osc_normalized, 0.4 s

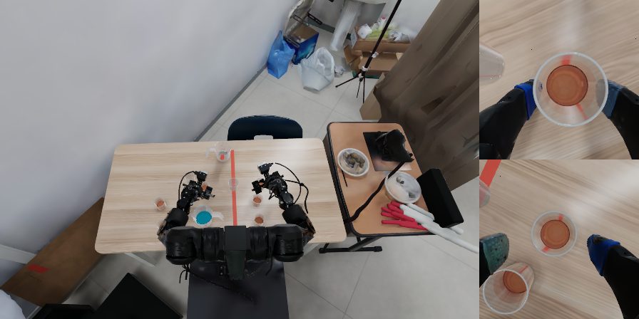R 381 -141 102, 52 25 -82, 43 -90 0, 70. L 375 148 42, 52 -23 -82, -40 -92 1, 49. Camera -171 5 1276, 50 -3 -87, -3 -100 2

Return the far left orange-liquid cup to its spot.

[0.015, 0.135, -0.003, 0.000, -0.029, -0.032, -0.50, -0.004, 0.004, 0.033, 0.003, -0.016, -0.008, -0.50]
